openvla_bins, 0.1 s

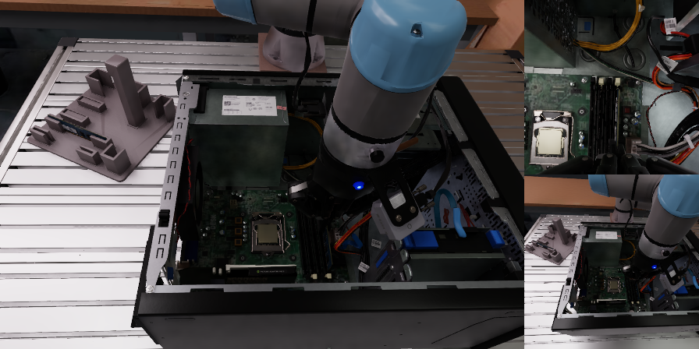R 92 67 502, -5 59 81, 100 0 6, 3. Camera 493, 5 -62 -79

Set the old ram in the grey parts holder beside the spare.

128 126 125 128 128 128 1
